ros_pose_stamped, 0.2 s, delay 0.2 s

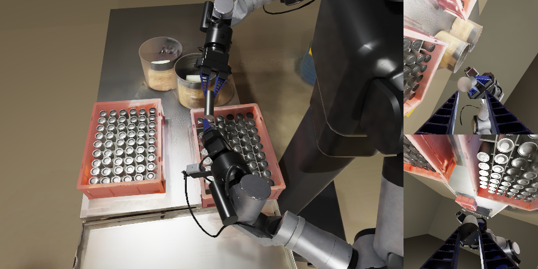R 329 -107 258, 11 84 -53, -94 -9 -34, 29. L 321 24 265, 41 -88 -24, 49 -1 87, 44. Camera 296 468 860, 6 -57 -82, -99 -10 0
right_pose: {position: {x: 0.3290, y: -0.1065, z: 0.2582}, orientation: {x: -0.700, y: 0.525, z: 0.240, w: 0.421}}
right_gripper: {position: 0.0288}
left_pose: {position: {x: 0.3213, y: 0.0244, z: 0.2650}, orientation: {x: 0.710, y: 0.343, z: -0.006, w: 0.615}}
left_gripper: {position: 0.0437}

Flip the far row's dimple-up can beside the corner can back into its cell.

right_pose: {position: {x: 0.3404, y: -0.1130, z: 0.2568}, orientation: {x: -0.786, y: 0.494, z: 0.154, w: 0.338}}
right_gripper: {position: 0.0000}
left_pose: {position: {x: 0.3204, y: 0.0456, z: 0.2676}, orientation: {x: 0.711, y: 0.345, z: -0.005, w: 0.613}}
left_gripper: {position: 0.0447}
